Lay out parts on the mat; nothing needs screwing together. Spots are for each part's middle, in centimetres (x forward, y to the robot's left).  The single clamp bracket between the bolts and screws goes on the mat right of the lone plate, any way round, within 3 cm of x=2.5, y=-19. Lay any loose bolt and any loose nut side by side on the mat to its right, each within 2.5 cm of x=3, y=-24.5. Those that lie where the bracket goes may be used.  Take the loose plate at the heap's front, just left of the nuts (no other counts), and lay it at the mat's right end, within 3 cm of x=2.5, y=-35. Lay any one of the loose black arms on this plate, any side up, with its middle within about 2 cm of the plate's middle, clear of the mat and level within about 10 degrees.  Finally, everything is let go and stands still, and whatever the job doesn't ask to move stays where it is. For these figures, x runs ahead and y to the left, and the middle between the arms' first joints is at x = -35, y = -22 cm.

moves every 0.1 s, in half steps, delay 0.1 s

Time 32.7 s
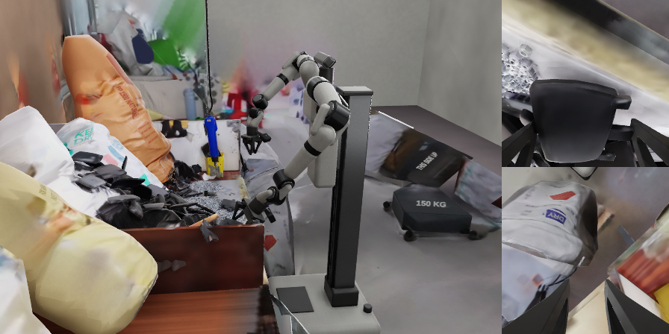C520 R505685799501600500430500429029e566576828 L490700632436577503537534414079e573593626

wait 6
L504492500
L508482501
L513464507
L521450514
L516452536498502496490
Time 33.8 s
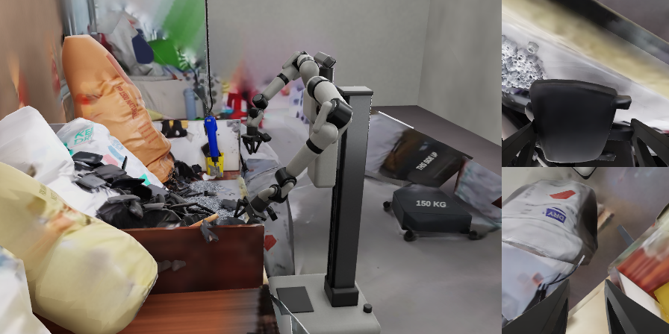C520 R505685799500600500430500429029e566576828 L493695633436576503537535414079e575590627

L514464558497504490490
L509480602498506486490
L502488627496506483490
L499496643498508482490
L492496648500510482490
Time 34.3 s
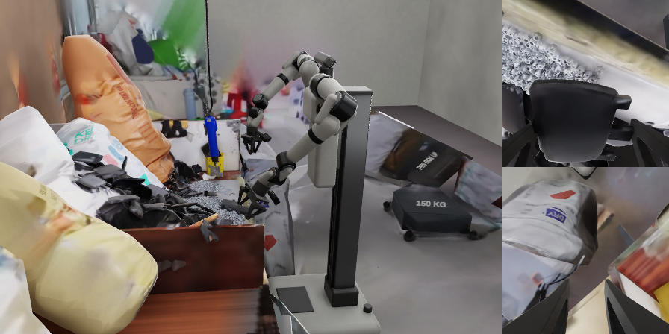C520 R505685799500600500430500429029e566576828 L495692655446584501540527413079e575587628

L488496646498508482490
L488498650498508482490
L484496651498510482490
L480492649498510484490
L484494649498510484490
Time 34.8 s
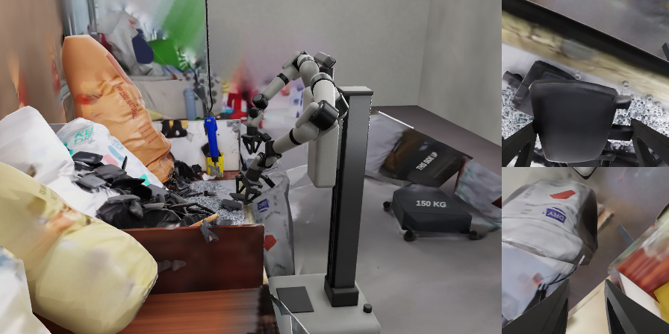C520 R505685799500600500430500429029e566576828 L493693688463593500540516410079e559596631

L486494651500510482490
L486498647498508482490
L487500643498506484490
L488504648498508482490
L482508647498508482490
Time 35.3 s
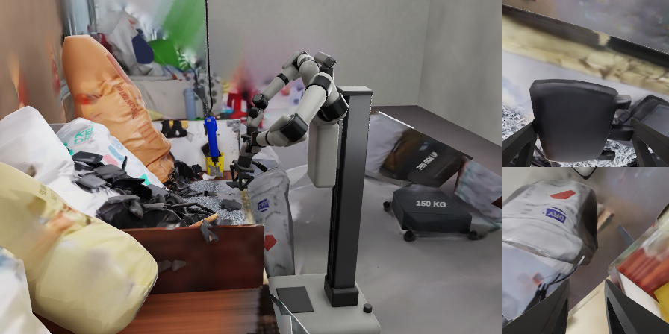C520 R505685799500600500430500429029e566576828 L488694721478598499538507408079e537610646

L475518640498508482490
L471528638500510482490
L476530614500510484490
L484526591500508486490
L494526556499506492490
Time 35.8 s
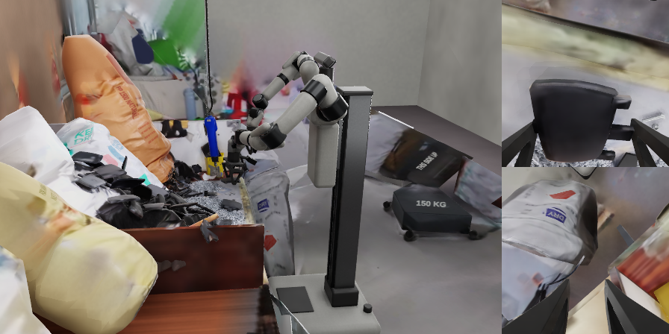C520 R505685799500600500430500429029e566576828 L480702750493600497536500407079e523623669

L499528530
L504520515
L502512504
L503504508
L503504508
